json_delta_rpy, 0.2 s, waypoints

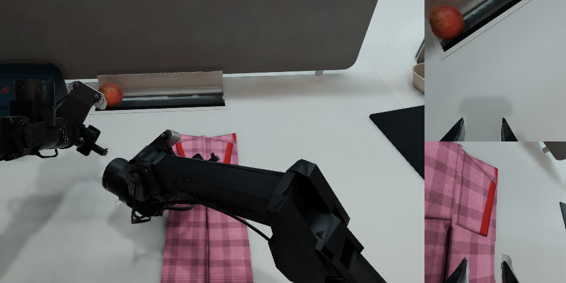R 414 -2 70, 70 -52 -49, 0 -69 72, 29. L 517 254 102, 74 -16 -66, -46 -84 -30, 31. Camera -32 9 606, 71 -4 -71, -6 -100 0

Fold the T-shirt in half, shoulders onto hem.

{"right": {"position": {"x": -1.4, "y": -2.7, "z": -1.6}, "rotation": {"roll": -1.4, "pitch": 0.5, "yaw": 0.0}, "grip": 0.37}, "left": {"position": {"x": 0.0, "y": -0.1, "z": 0.0}, "rotation": {"roll": -0.1, "pitch": -0.1, "yaw": -0.1}, "grip": 0.36}}
